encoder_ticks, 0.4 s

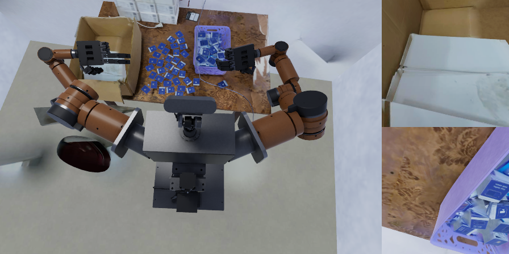R joints 145 -78 87 29 -77 92 -145, 488 -215 160, 49 24 -83, -16 -92 -36, 84, tips -94 -66 155, -127 -152 153, -104 -174 150, -37 -90 44, -19 -109 36. L joints -84 -57 -157 75 -118 -122 -76, 429 515 202, 29 1 -96, 64 -75 18, 151, tips -94 46 167, -183 208 115, -159 232 111, -37 91 43, -18 109 35. Camera -292 -12 1364, 28 1 -96, 4 -100 0
3697,1155,3036,2380,1169,3094,398,84,-94,-66,155,-127,-152,153,-104,-174,150,-37,-90,44,-19,-109,36,1089,1404,258,2899,706,660,1180,151,-94,46,167,-183,208,115,-159,232,111,-37,91,43,-18,109,35

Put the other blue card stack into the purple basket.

3685,1096,3198,2337,982,3194,362,84,-95,-66,155,-127,-153,153,-104,-174,150,-37,-90,43,-19,-109,36,1089,1404,258,2899,706,660,1180,151,-94,46,167,-183,208,116,-159,231,111,-37,91,43,-19,109,35
